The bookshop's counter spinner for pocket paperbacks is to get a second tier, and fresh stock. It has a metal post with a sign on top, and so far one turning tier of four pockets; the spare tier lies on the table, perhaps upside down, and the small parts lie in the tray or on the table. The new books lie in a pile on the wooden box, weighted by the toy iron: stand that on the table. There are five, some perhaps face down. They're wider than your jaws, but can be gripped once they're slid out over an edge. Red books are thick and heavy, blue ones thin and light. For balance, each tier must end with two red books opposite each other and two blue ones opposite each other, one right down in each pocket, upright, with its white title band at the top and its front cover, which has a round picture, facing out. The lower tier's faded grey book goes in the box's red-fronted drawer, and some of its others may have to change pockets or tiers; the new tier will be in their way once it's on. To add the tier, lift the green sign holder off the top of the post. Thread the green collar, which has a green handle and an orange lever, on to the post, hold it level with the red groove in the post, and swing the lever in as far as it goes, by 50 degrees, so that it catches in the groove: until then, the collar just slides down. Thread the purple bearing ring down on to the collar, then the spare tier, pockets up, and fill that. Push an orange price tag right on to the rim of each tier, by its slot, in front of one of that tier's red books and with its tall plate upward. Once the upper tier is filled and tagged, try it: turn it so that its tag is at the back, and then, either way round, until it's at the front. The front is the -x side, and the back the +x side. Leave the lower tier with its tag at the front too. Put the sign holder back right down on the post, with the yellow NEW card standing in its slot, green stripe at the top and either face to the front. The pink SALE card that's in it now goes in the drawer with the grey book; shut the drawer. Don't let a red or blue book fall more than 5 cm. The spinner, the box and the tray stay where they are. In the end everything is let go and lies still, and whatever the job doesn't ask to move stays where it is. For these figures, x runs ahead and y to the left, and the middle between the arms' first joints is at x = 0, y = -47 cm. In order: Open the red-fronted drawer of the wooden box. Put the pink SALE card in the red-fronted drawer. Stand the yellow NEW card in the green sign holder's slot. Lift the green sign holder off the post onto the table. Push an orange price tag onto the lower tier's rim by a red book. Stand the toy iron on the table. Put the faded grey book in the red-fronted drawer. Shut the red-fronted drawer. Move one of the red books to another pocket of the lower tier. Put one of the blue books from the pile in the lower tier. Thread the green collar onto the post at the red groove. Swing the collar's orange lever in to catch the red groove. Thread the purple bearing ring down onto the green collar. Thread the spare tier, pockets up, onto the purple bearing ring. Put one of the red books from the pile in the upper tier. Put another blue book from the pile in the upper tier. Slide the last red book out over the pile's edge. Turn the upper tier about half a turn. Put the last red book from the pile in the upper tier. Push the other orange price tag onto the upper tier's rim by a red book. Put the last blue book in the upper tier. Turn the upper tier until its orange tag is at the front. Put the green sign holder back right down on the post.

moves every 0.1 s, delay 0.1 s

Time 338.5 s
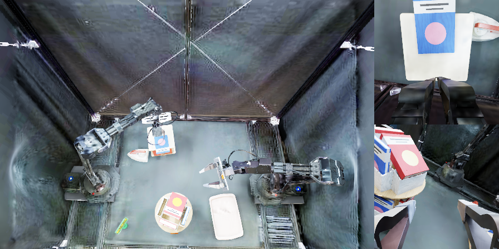C563 R523750306407530479468461586055 L467772383501600498599499514000

R511524508506487498500 L502505500
R511525505510484497500 L501505501
R511525509512483496500 L502505500
R510523509512483495500 L501503500
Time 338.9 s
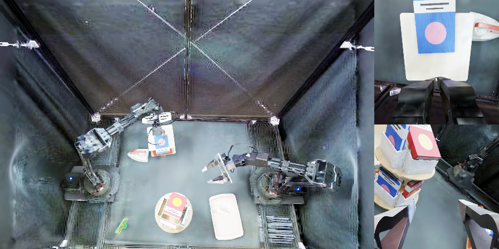C563 R528757309412533467454452575055 L468772383501600497599500514000

R507517507513482496500 L501502500
R505514506514482496500
R504512506514482496500
R504512506513482496500
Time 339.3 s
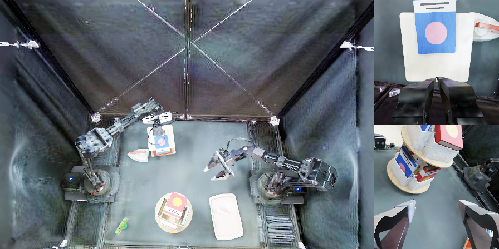C563 R531762311420543458440444557055 L468773383501600497599500514000

R503512506513482496500
R503511506513482496500
R502510505513481495500
R503510505513481495500
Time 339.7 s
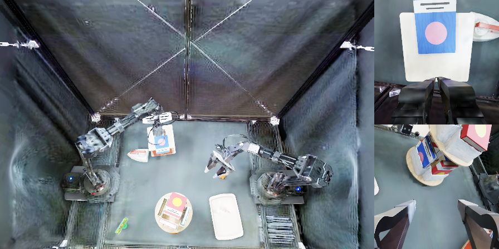C563 R534766313435556449426440529055 L468773383501600497599500514000

R502509505513482496500
R502509504513482496500
R502508503513481495500
R501508502513480495500
